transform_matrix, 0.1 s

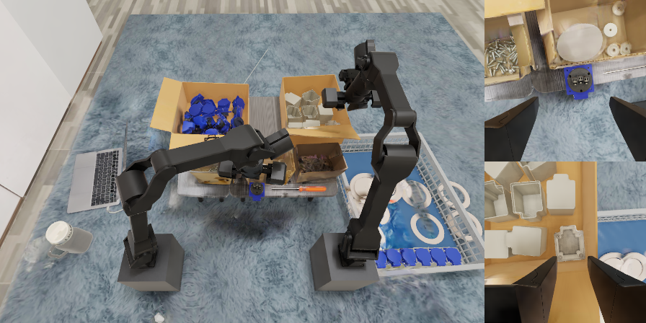R 443 -331 173, 30 0 -95, 0 -100 0, 29. L 203 -14 129, 26 -4 -96, -17 -99 0, 70. Camera -197 15 822, 55 0 -84, 0 -100 0
right matrix: 0.953 0.000 0.303 0.443 0.001 -1.000 -0.002 -0.331 0.303 0.002 -0.953 0.173; gripper: 0.029
left matrix: 0.951 -0.166 0.262 0.203 -0.160 -0.986 -0.045 -0.014 0.265 0.001 -0.964 0.129; gripper: 0.070

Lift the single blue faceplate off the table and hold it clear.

right matrix: 0.953 0.000 0.302 0.443 0.001 -1.000 -0.002 -0.331 0.302 0.002 -0.953 0.173; gripper: 0.030
left matrix: 0.951 -0.166 0.259 0.201 -0.162 -0.986 -0.038 -0.018 0.262 -0.005 -0.965 0.127
